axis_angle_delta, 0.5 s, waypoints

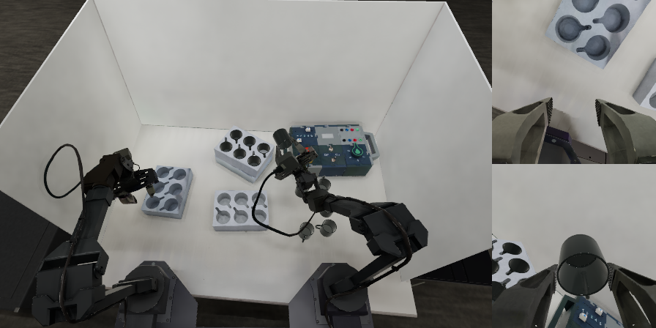R 432 -144 287, 95 31 -2, 27 -80 53, 49. L 263 323 242, 1 -1 -100, 39 -92 1, 46. Camera -104 -24 1030, 53 2 -85, 0 -100 -2

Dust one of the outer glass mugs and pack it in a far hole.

right position: -9.8 6.0 -13.7; rotation: 0.16 0.99 -0.06 59.1; gripper: 3.6
left position: 0.0 0.0 0.0; rotation: -0.40 0.65 0.64 0.1; gripper: 4.6
